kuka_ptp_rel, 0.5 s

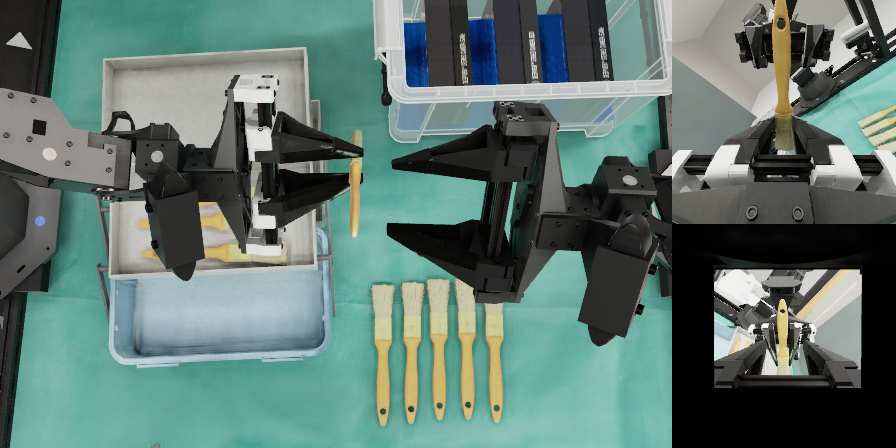R joints 13 -18 44 34 -30 -70, -43 -40 330, 5 100 0, 77 -4 64, 47. L joints 0 -9 44 -1 -36 40, -2 2 278, 0 -100 -2, -77 1 -64, 19. Camera -150 0 799, 18 3 -98, 1 -100 -2

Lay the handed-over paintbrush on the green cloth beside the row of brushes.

R: PTP_REL {A1 0.05, A2 0.08, A3 0.05, A4 -0.01, A5 -0.01, A6 0.15}
R: GRIP(47.7)
L: PTP_REL {A1 0.07, A2 -0.01, A3 -0.01, A4 0.17, A5 0.13, A6 -0.09}
L: GRIP(2.7)
